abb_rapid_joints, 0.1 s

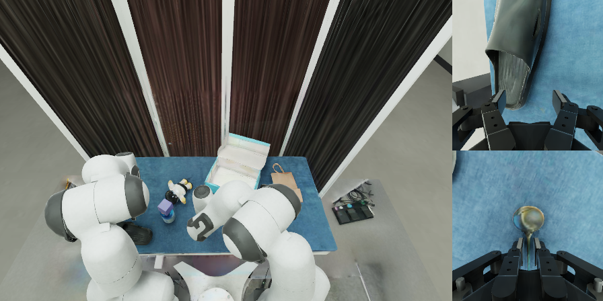R joints 42 21 1 -140 -1 162 149, 350 78 21, 0 0 -100, -50 86 0, 13. L joints -2 13 25 -137 3 123 -118, 345 426 92, -45 -3 -89, 89 6 -45, 61. Camera -67 -31 1136, 63 2 -78, 5 -100 2
T_ROB_R: MoveAbsJ [42.1,21.3,1.1,-140.4,-1.0,161.8,148.6], vmax, fine, tool0;
T_ROB_R: g_MoveTo 13.0;
T_ROB_L: MoveAbsJ [-2.1,13.1,24.6,-136.6,3.5,123.0,-118.5], vmax, fine, tool0;
T_ROB_L: g_MoveTo 61.1;

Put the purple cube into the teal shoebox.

T_ROB_R: g_MoveTo 0.0;
T_ROB_L: MoveAbsJ [-3.9,1.3,25.0,-140.2,7.6,119.8,-119.6], vmax, fine, tool0;
T_ROB_L: g_MoveTo 81.0;
